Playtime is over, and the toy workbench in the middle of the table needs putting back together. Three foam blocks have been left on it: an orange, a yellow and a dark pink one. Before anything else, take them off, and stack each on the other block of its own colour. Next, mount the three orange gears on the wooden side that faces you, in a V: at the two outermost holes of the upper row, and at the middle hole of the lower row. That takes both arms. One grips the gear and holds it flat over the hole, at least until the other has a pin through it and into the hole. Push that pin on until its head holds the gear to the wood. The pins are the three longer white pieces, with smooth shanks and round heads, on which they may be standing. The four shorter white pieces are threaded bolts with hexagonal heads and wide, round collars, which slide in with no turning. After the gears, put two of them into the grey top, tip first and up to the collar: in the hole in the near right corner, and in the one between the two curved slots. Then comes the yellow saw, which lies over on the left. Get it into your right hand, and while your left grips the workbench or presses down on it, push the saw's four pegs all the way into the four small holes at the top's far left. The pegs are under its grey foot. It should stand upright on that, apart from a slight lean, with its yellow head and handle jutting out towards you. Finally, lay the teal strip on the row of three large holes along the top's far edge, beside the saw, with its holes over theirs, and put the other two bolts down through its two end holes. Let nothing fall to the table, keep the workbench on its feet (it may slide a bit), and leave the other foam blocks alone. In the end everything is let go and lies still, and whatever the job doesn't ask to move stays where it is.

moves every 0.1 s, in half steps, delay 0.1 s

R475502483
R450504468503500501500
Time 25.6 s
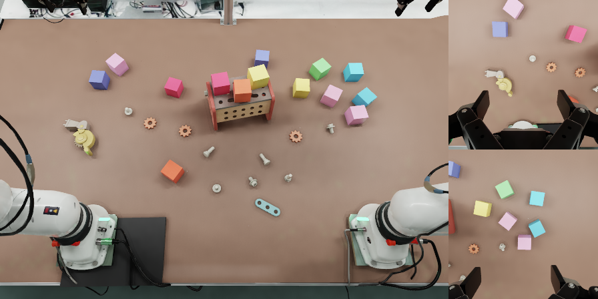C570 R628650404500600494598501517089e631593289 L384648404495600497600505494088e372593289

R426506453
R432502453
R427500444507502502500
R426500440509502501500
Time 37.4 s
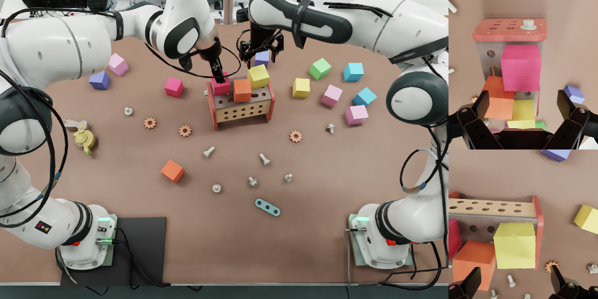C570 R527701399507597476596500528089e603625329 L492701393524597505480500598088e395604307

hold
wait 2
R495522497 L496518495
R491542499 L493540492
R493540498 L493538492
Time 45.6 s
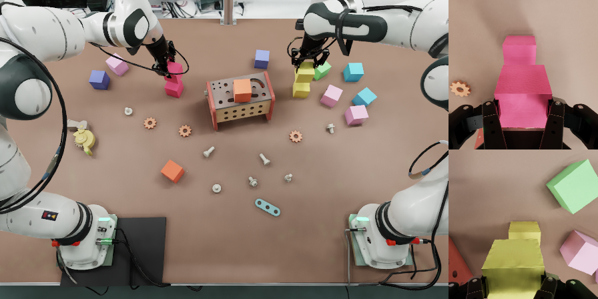C570 R577732414501597475600498494058e625620331 L441730415521597491533502594053e383612322

R516506484501504504490 L490522501
R515506487 L492520501
R513508489501504504490 L492522501
R512508492502504506490 L491522499
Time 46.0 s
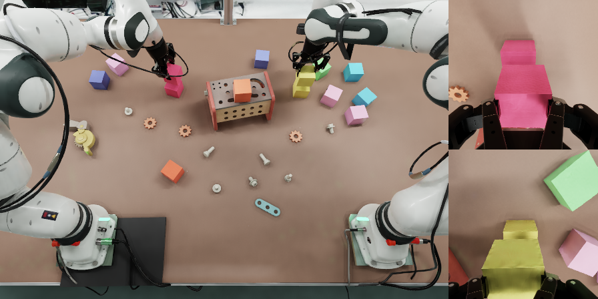C570 R578735413501597475600498494058e625619331 L441733415522597491533502594053e383613324

R512510492502504506490 L491522499503502497490
R512510492502504506490 L491522499
R511506494502504506490 L491516499
R509500495502504506490 L491510499
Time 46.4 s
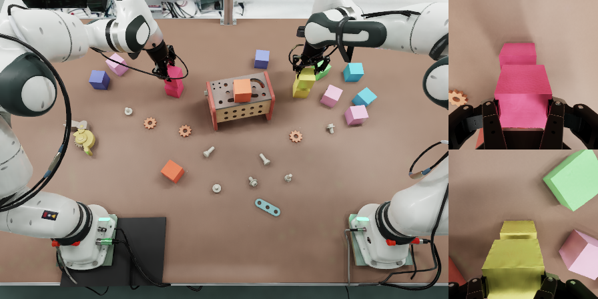C570 R578737412501597475600498494058e625619331 L440736415522597490534502594053e383614325

R508496498502504506490 L493504498
R508492498501504504490 L496500499
R508492498 L497498497
R508492498 L498496494
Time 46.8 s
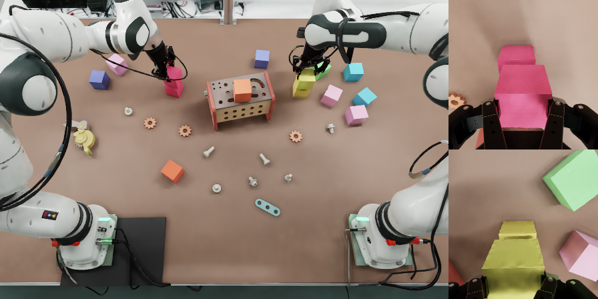C570 R578738412501597475600498493058e626619331 L439737416522597491534501594053e383615325

R508492498 L500494494
R507492496 L502492493
R504492494 L502492493
R501496496 L501492496
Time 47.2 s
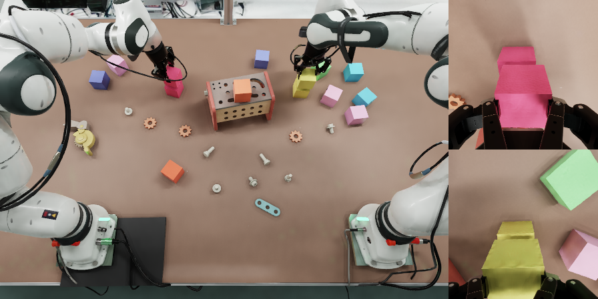C570 R579737412499597476600499491058e626618330 L439737415523597492534500594053e383614325

L499494496
hold
R499504503
R499502503
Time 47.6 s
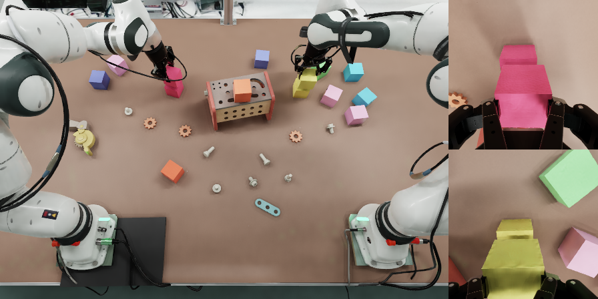C570 R580736411499597476600499491058e626617329 L439736415523597492534500594053e382613324

R499502504
R499502504
R499502503
R497502503
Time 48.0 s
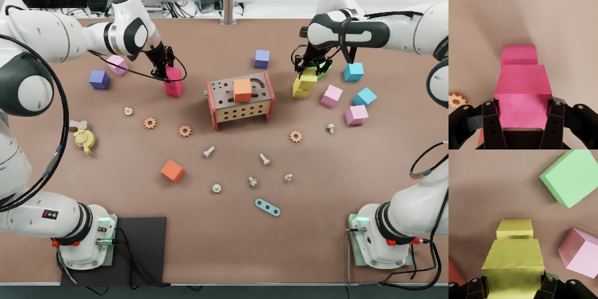C570 R580736411499597476600499492058e626617329 L439736415523597492534500594053e382613324

R497502503
R497502503
R497502503
R497502503
R497502503
R497502503
R497502503
R497502503
R497506505 L500506500
R496512506 L497508497
R494516508 L496512495
R494518508 L493514492
R496514508 L491514492
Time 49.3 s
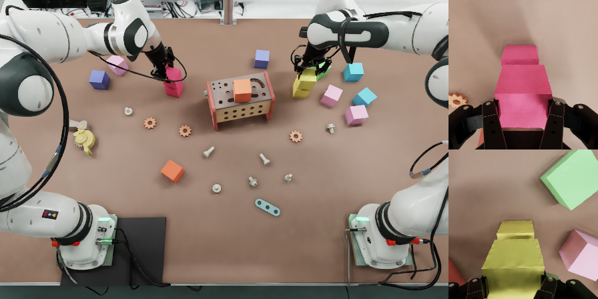C570 R579738412498597476600500492058e626618330 L439737414523597491534500594053e382613324

R497512505 L491514492
R497508503 L494512494
R499506503 L495510497
R499504503 L497508499
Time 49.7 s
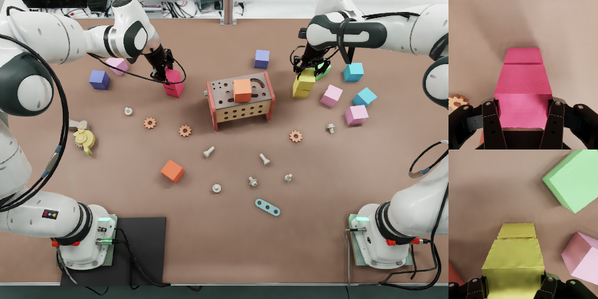C570 R579740412497597475600500491058e626620331 L438739413523597491533501594053e382613324

R501506502 L497508499
R500506500 L498510501
R500508500 L498510501
R500506500 L498510501
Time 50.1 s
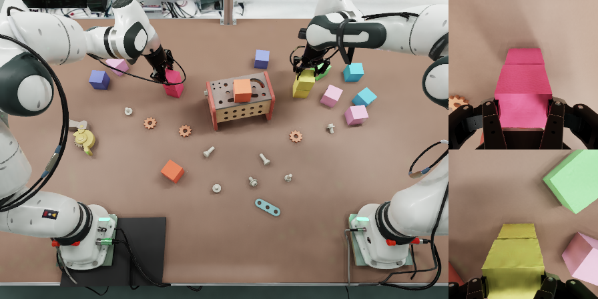C570 R579740412497597475600501491058e626620332 L438739413523597491533501594053e382613324

R500504500 L499512503
L499510503
L499510503
L499508503
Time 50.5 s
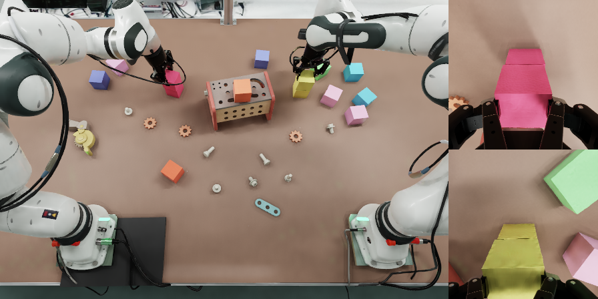C570 R578741412497597475600501491058e626620332 L438739413523597491533501594053e382613324

R503502501 L499508503
R505502503 L499508503
R507500502 L499506503
R505500503
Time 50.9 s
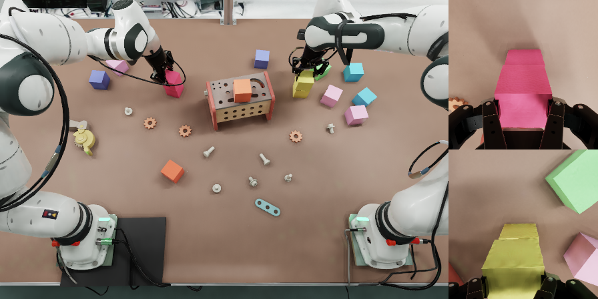C570 R578741412498597475600500492058e625620332 L438740413523597492534500594053e382614325

R505498503
R505498503
hold
hold
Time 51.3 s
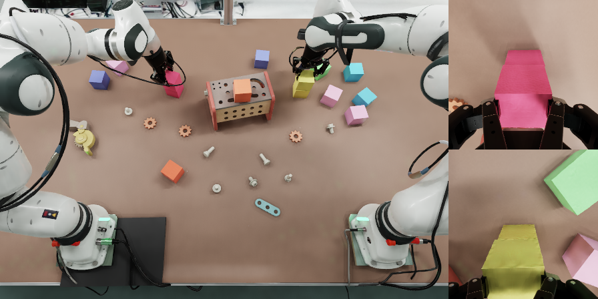C570 R579741413498597476600500492058e625620332 L438741413523597492534500594053e382614325

hold
R499500498500502500522 L500500500501500502527
R499500498498502501522 L500500500501500502527
R499500498498502501522 L500500500501500502527
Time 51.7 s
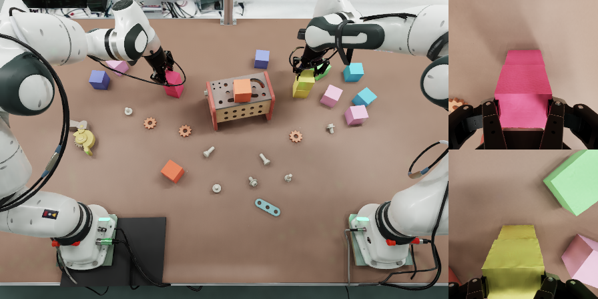C570 R579741413499597476600500492066e625620332 L438741413523597492534500594059e382614325

R499500498498502501515 L500500500501500502521
L500500500501500502509
hold
hold
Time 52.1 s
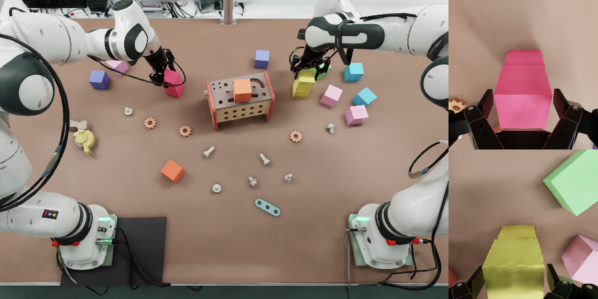C570 R579741413499597476600499492080e625620332 L438741413523597492534500594080e382614325

hold
hold
hold
hold
hold
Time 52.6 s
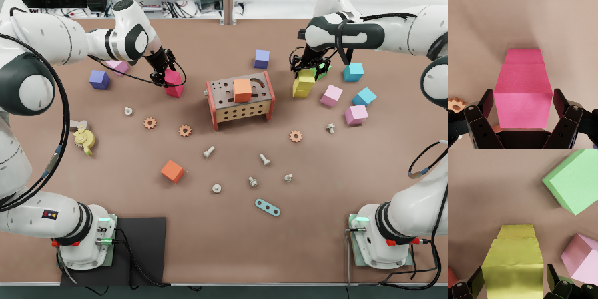C570 R579741412499597475600499492080e625620332 L438741413523597492534500594080e382614325

hold
hold
hold
hold
hold
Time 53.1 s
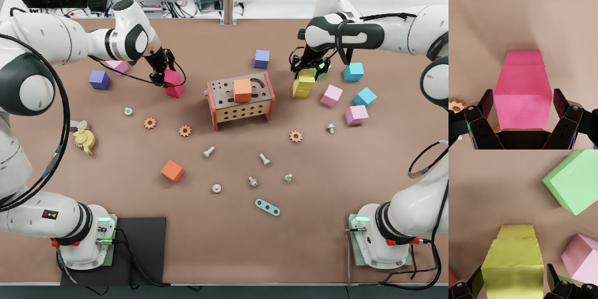C570 R579741413499597475600499492080e625621332 L438741413522597492534500594080e382614325

L503466501500500500509
L505432503500502500509
L520400508503508501508
L532376507505514503500
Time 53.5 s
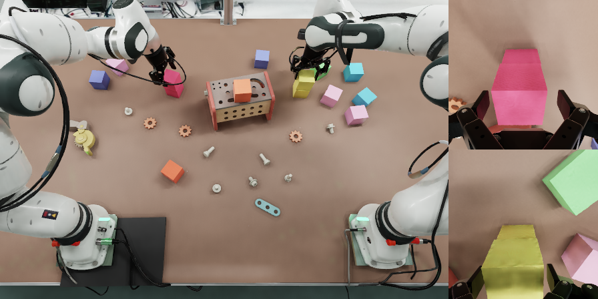C570 R579741413499597475600499491080e625621332 L439738414522597493535499594088e383613324

L552368512510524505500
L568370516513532506500
L586382512513538506500
L598394510515544508500
